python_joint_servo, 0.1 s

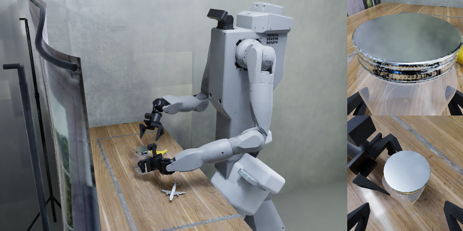R joints -6 -19 28 107 -1 -51 28, 540 7 167, 49 57 -66, 76 -65 1, 89. L joints 10 22 -20 -72 10 -6 59, 580 85 64, 28 -92 -27, -96 -29 0, 90. Camera 1013 1698 936, -32 -88 -34, -94 34 0
right.servo_j([-0.104, -0.333, 0.493, 1.869, -0.010, -0.893, 0.491])
right.gripper.move(0.089)
left.servo_j([0.174, 0.384, -0.350, -1.261, 0.178, -0.111, 1.037])
left.gripper.move(0.090)

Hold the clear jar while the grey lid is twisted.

left.servo_j([0.174, 0.382, -0.349, -1.263, 0.176, -0.112, 1.030])
left.gripper.move(0.089)
